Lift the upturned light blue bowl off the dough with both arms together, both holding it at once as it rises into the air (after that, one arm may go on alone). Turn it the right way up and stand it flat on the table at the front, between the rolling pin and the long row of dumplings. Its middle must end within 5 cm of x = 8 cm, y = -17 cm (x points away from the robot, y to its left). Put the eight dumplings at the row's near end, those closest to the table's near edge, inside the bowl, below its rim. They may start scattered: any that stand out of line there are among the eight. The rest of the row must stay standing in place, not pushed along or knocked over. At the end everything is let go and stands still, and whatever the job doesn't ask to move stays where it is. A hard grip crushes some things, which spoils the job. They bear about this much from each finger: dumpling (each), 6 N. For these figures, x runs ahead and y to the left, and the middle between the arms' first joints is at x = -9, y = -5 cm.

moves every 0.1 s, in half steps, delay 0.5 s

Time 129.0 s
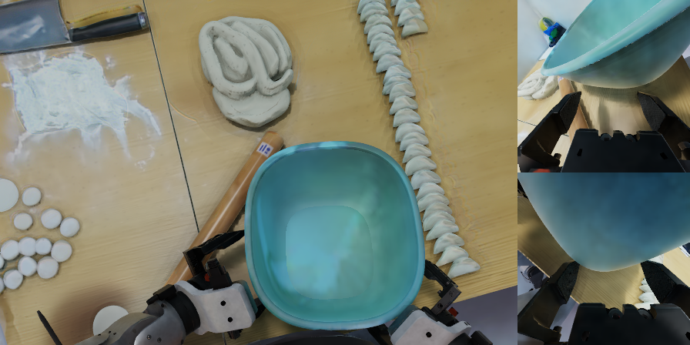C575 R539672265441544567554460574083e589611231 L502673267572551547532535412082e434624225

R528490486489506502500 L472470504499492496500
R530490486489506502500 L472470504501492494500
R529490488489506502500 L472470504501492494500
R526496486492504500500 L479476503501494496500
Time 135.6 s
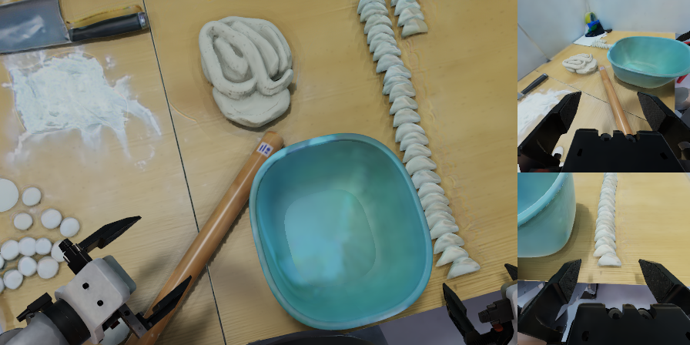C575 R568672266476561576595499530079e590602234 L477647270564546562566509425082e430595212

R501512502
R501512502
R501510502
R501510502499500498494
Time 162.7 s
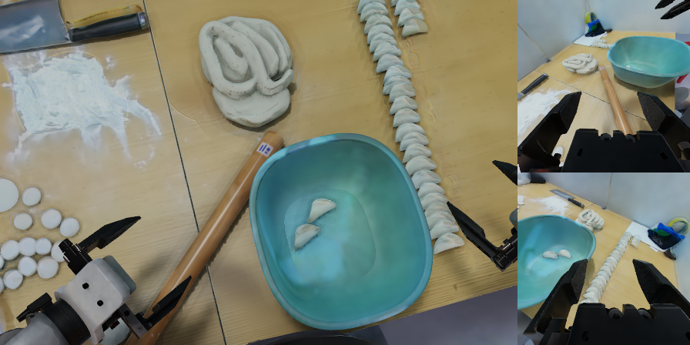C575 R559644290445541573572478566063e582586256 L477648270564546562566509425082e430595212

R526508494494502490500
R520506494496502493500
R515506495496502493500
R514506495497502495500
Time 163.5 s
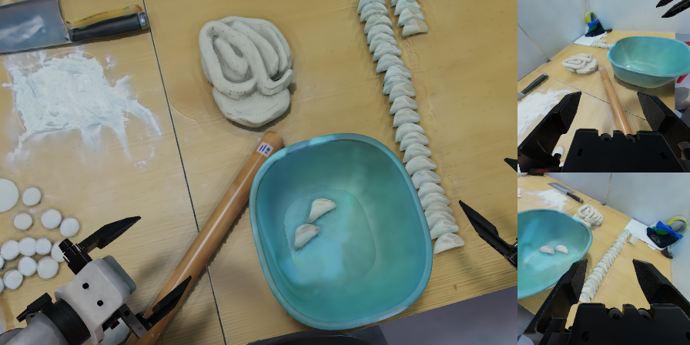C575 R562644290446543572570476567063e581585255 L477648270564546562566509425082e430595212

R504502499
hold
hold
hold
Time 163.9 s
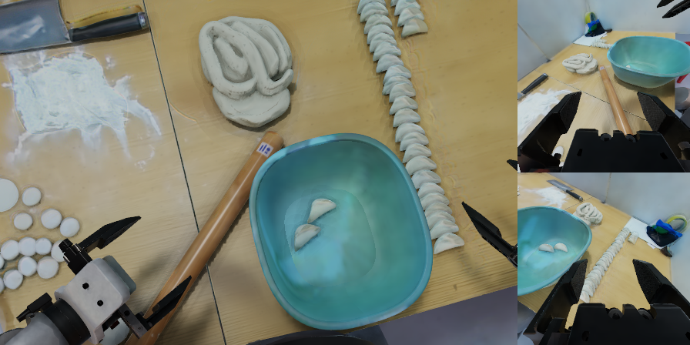C575 R563645289447545572570475567063e581585255 L477648270564546562566509425082e430595212

hold
R502508499498504500500e503504497
R510526492495514503500e513514487
R516554483491526504500e525530473
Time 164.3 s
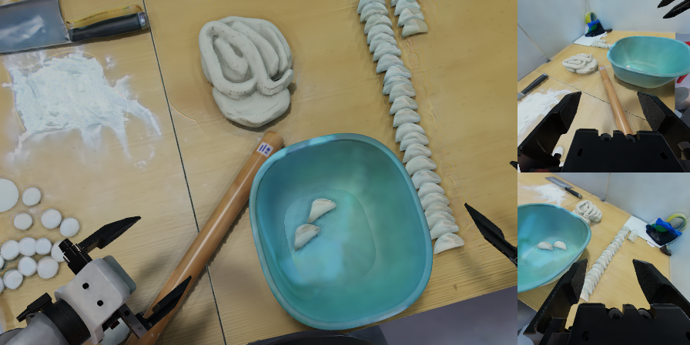C575 R564645289448545572570475566063e582585255 L477648270564546562566509425082e430595212

R521578472484536507500e534546461
R515598462478542507500e534556452
R507606452471544510500e529562445
R492600453473540512500e522564441
R480584461476534513500e512558447
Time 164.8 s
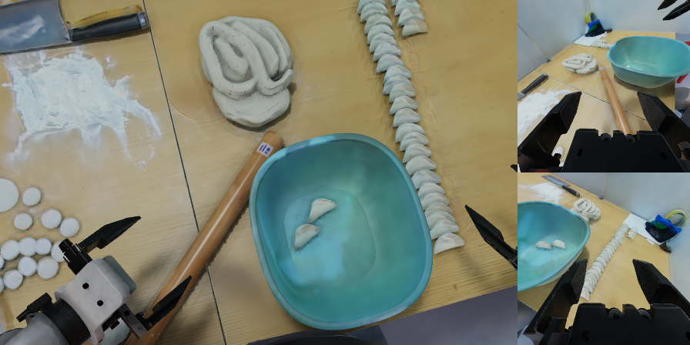C575 R565649288453546575576478561063e584588252 L477648270564546562566509425082e430595212

R473566465479524510500e506548458
R478542479484516507500e502530474
R485518492493506503500e500512490
R494504499
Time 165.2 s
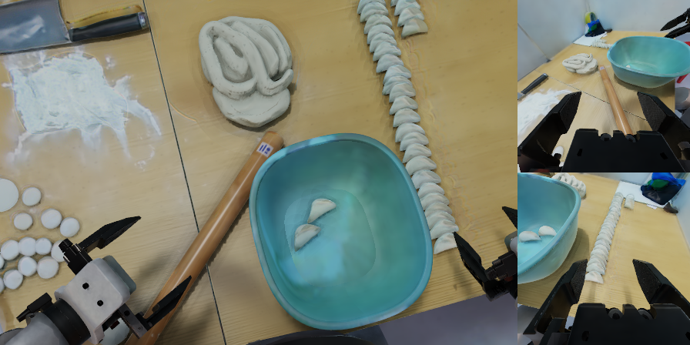C575 R567664281468554578589490544063e588597245 L477648270564546562566509425082e430595212

R496498501
R496498499
R496498501
R496496501
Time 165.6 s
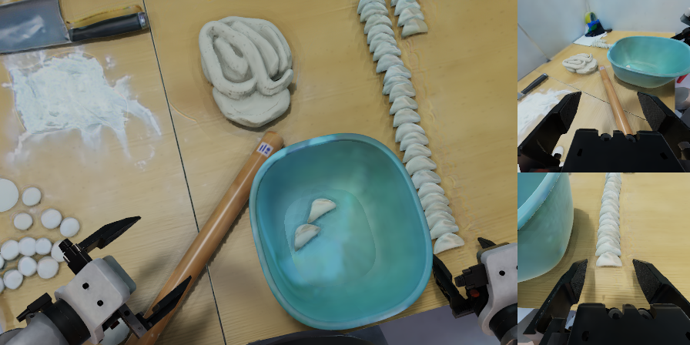C575 R564676275477562575595499530063e590605238 L477648270564546562566509425082e430595212

R496496501
R496498501
hold
hold
hold
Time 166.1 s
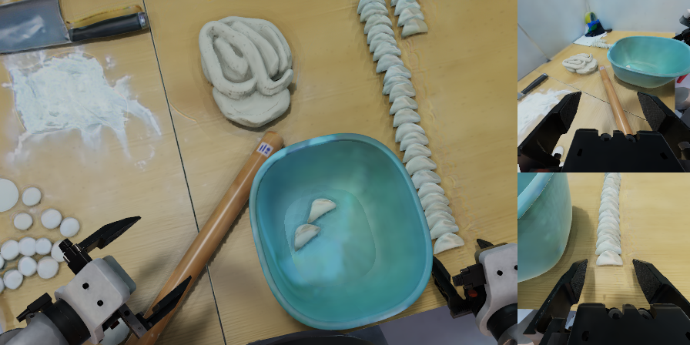C575 R564676275477562575596499529063e590605238 L477648270564546562566509425082e430595212

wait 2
R499510506
R500520510500498500500
R500530516
R505528514499498498500
R504524509
R504518507
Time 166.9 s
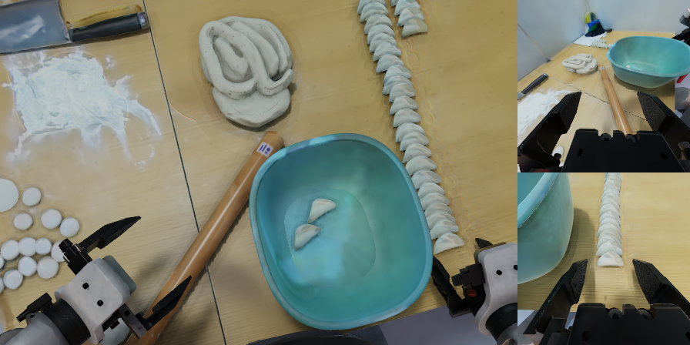C575 R563676275477561576596499530063e590606237 L477648270564546562566509425082e430595212

R501512504500500500477
R501506502500500500477
R502504500500502500487
hold
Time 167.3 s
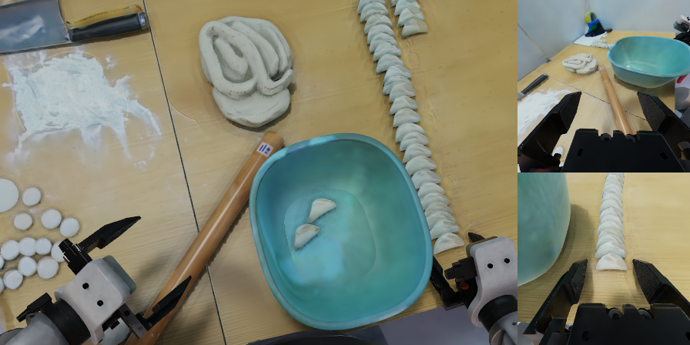C575 R563680277476561576595499531063e589609237 L477648270564546562566509425082e430595212

hold
hold
R503492497
R504482493
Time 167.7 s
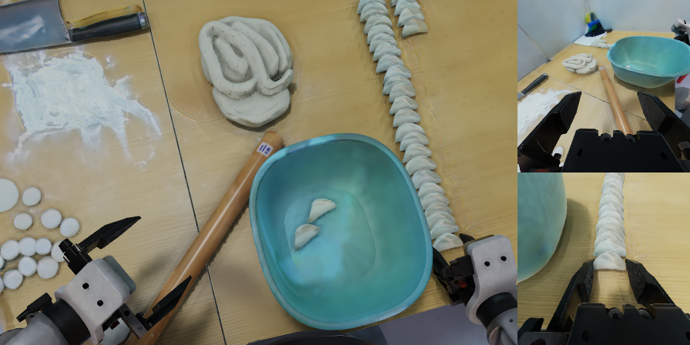C575 R563681278476561575595499532042e589611237 L477648270564546562566509425082e430595212

R501456496
R499434506
R487412538508498508500
R481400565515498516500
R483428554513500513500
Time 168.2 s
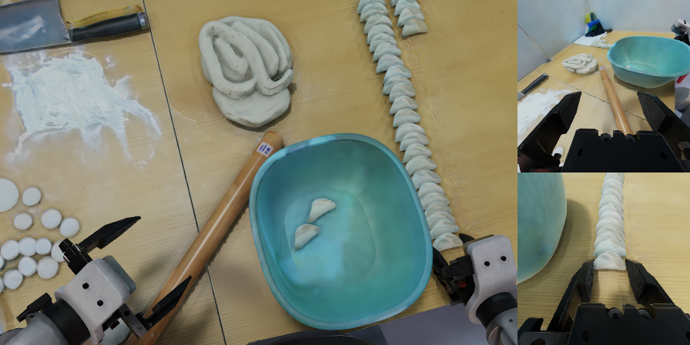C575 R563681278476561575595499531042e589610237 L477648270564546562566509425082e430595212

R490464526508502510500
R494490507503504507500
R497496503
R497496503
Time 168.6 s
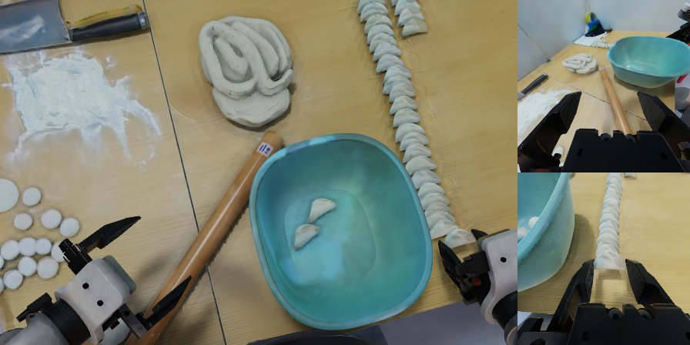C575 R563668282474559576594499533042e589600242 L477648270564546562566509425082e430595212

R497496503
R500498502
hold
hold
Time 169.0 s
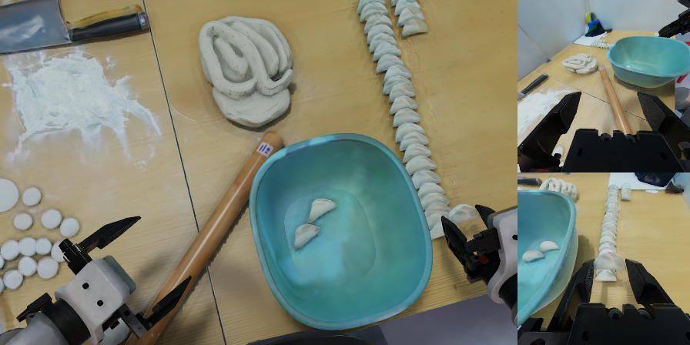C575 R562664285473556578595501532042e588596246 L477648270564546562566509425082e430595212

hold
hold
R494480507504496499500
R489458514506492499500
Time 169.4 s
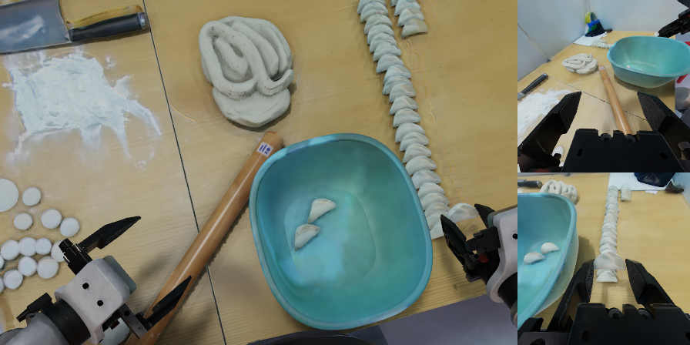C575 R561663285472556578595502532042e588596246 L477648270564546562566509425082e430595212

R447438514508482502500
R407428511507476504500
R410454500503478505500
R434480493499484504500
R459500490497492503500
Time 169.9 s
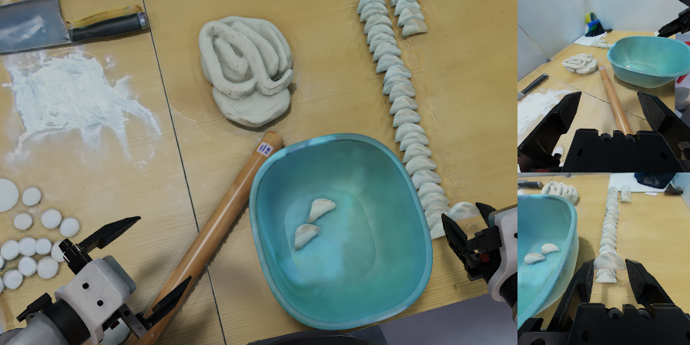C575 R561662286471555578594501534042e587595247 L476648270564546562566509425082e430595212

R461502493498492501500
R461502493498490501500
R459502492498490500500
R461502491498490500500
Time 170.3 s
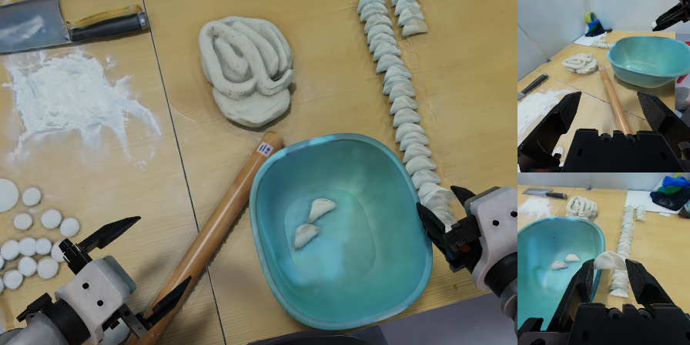C575 R549653287461553575589501545042e583588254 L476648270564546562566509425082e430595212

R461502491498490500500
R463506491496490499500
R463512489494488499500
R467518490492488498500
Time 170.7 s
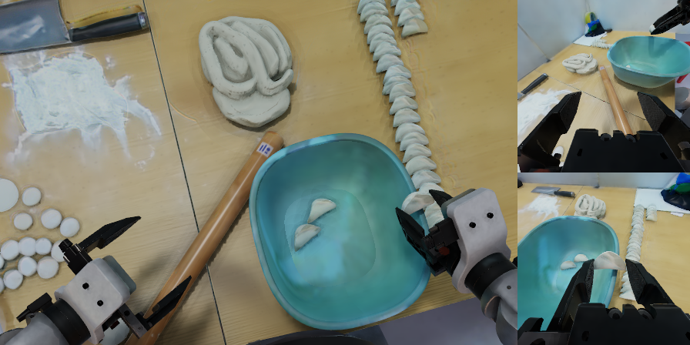C575 R544653286458555573587502548042e584589253 L476648270564546562566509425082e430595212

R468518488490488498500
R468518488490488498500
R468518486490488498500
R468518486492488498500
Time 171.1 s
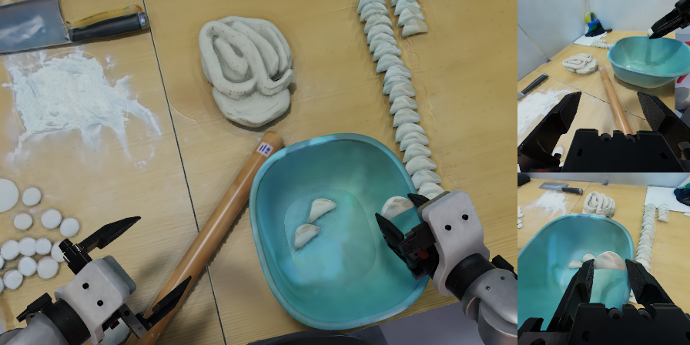C575 R538655284455556570585503553042e585591252 L476648270564546562566509425082e430595212

R478512491494490499500
R478514491494490499500
R478518491492490498500
R474522490490488498500
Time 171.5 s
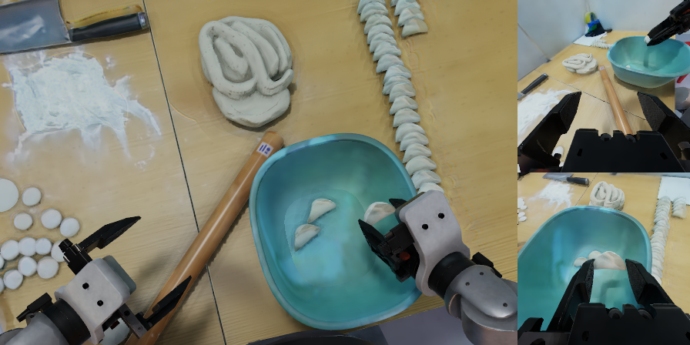C575 R533658283452561563582505557042e587596249 L476648270564546562566509425082e430595212

R477526484489488495500
R481524485489490495500
R481524485491490496500
R480526487491488496500
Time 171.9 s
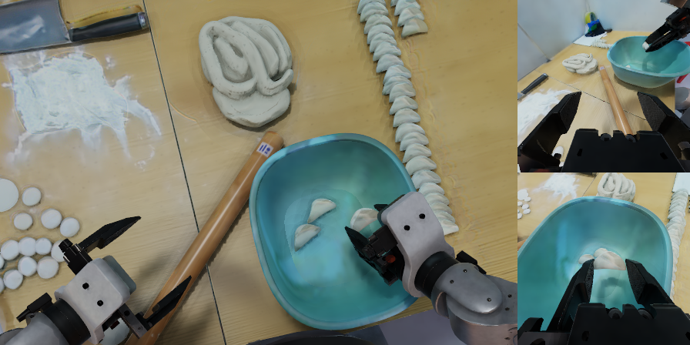C575 R529661282449563559579506561042e588601248 L476648270564546562566509425082e430595212

R476528486489488495500
R478528487489488495500
R484518488491492496500
R486520489493492496500
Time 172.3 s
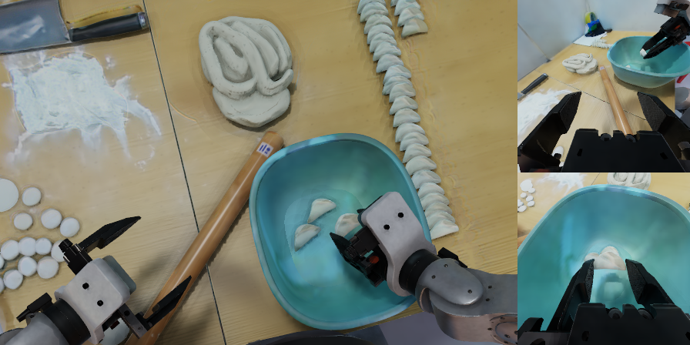C575 R526665280447567553576508565042e588607248 L476648270564546562566509425082e430595212

R482520490491492496500
R479524491491490496500
R480526489489490493500
R484526488491492494500
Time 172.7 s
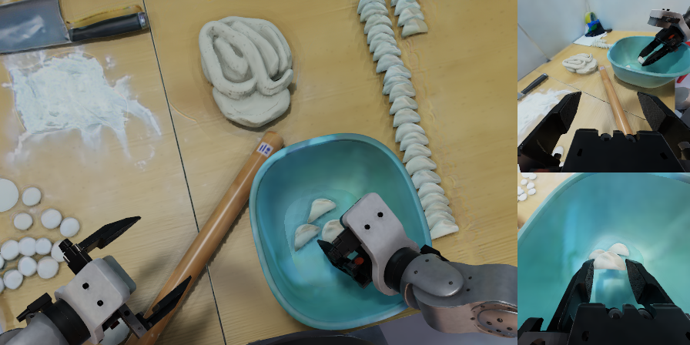C575 R522669279446571546572510569042e587613249 L476648270564546562566509425082e430595212

R488516491495494497522
R495506495499496498522
R496496501500498500513
R495494503
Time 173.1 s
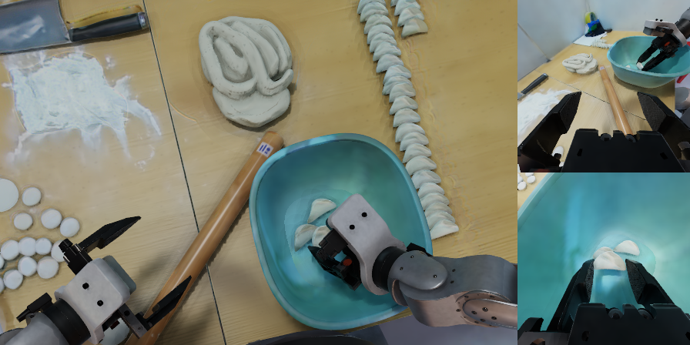C575 R519673277446574539569513571042e585617251 L476648270564546562566509425082e430595212

R493494503
R495494503
R495494503
R505472514514506509500
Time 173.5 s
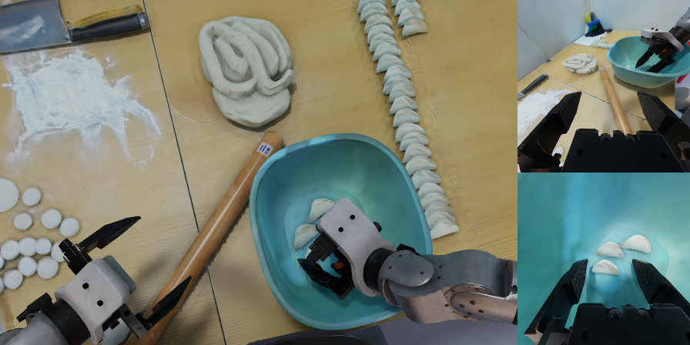C575 R518676275446577535567514573063e584620252 L476648270564546562566509425082e430595212

R514452528525512518500
R524430538538516523500
R525420543543516526500
R532414538547512525500
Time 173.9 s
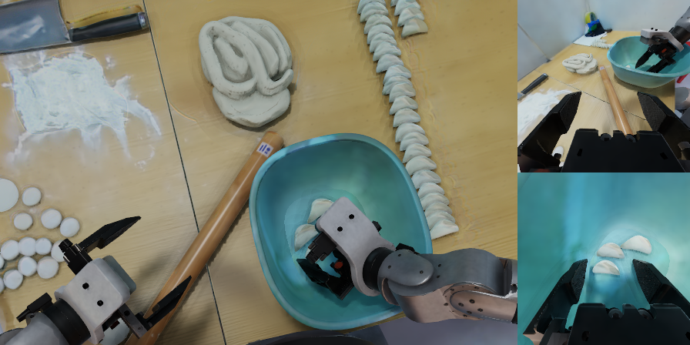C575 R518676275446577534567514573063e584619252 L476648270564546562566509425082e430595212

R537412537548510523500
R545408535551506520500
R554408531554504517500
R572408533552500508500
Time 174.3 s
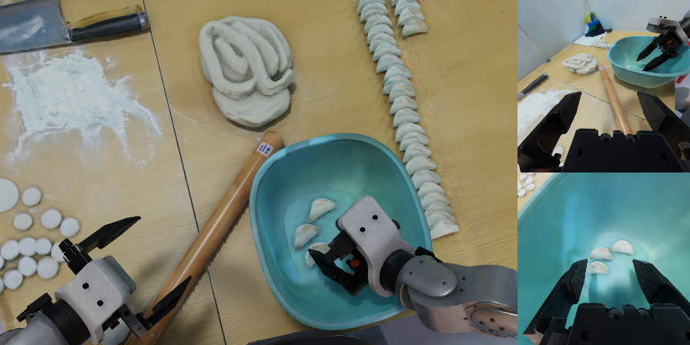C575 R523670279445568548572510568063e587614248 L476648270564546562566509425082e430595212

R588408537549496501500
R568430532535494500500
R542454524522496503500
R529478515509498498500
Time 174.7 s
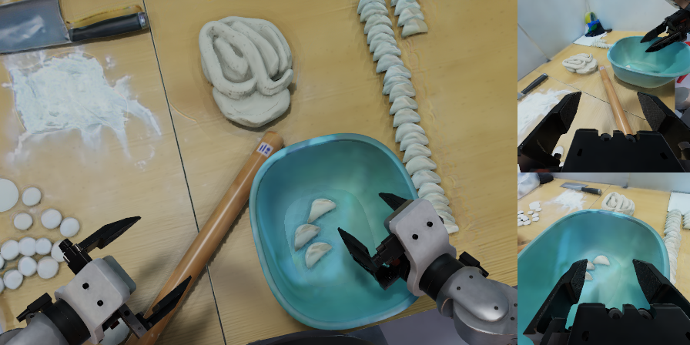C575 R532656284443546568576500565063e588600246 L476648270564546562566509425082e430595212

R529494507502496492500
R530500505500498490500
R530502505500500492500
R528502504498500491500
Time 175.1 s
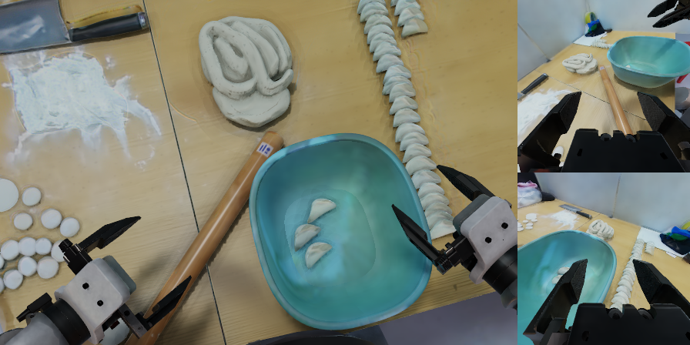C575 R544645290441531575575485565063e585590252 L476648270564546562566509425082e430595212

R528502504498500491500
R524502503498498491500
R524504503498500491500e501494494
R522504503497500493500e502494492
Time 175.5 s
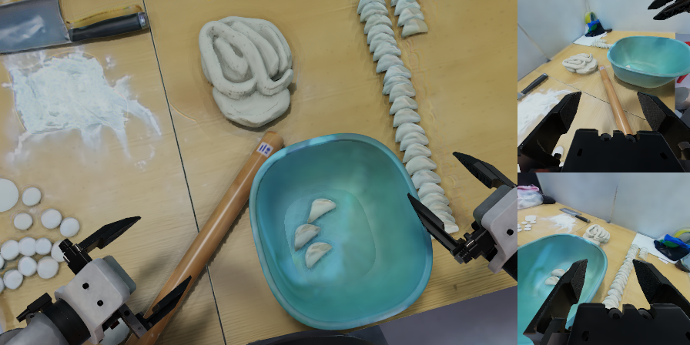C575 R547642292440530574572481566063e582588255 L476648270564546562566509425082e430595212

R525510500496502493500
R527516492492502490500
R521506499498500491500
R520504501498500491500
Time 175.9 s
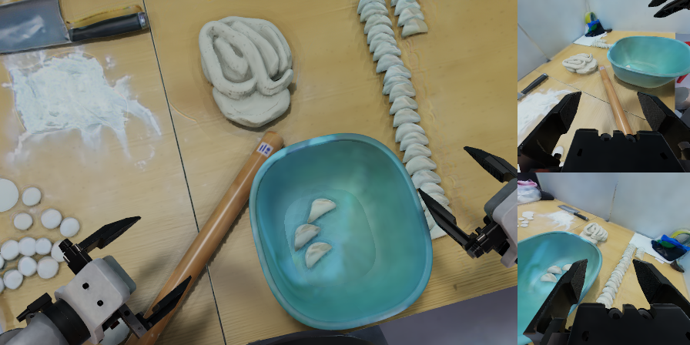C575 R550641293440531573571479567063e581587257 L476648270564546562566509425082e430595212

R520504503497500493500
R520504501497500493500
R520504503499500494500
R520504503500498492500
